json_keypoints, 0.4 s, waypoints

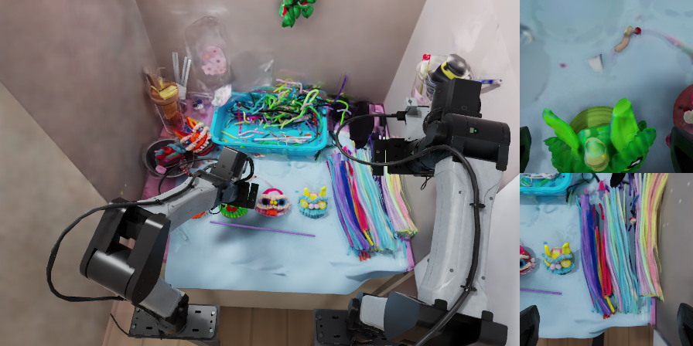R 276 -262 314, 46 2 -89, 1 -100 -1, 97. L 332 100 63, 46 -8 -89, -18 -98 0, 98. Camera -106 1 860, 54 3 -84, 4 -100 -1
{"right": {"points": [220.6, -263.5, 419.9, 275.8, -203.1, 314.4, 276.8, -320.2, 312.8]}, "left": {"points": [277.6, 109.9, 169.5, 322.1, 42.5, 63.0, 342.8, 158.4, 63.4]}}

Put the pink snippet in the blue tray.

{"right": {"points": [221.7, -264.4, 420.6, 275.3, -202.8, 314.6, 277.9, -321.0, 313.2]}, "left": {"points": [301.4, 103.0, 212.6, 323.7, 41.0, 97.6, 361.4, 146.7, 102.9]}}
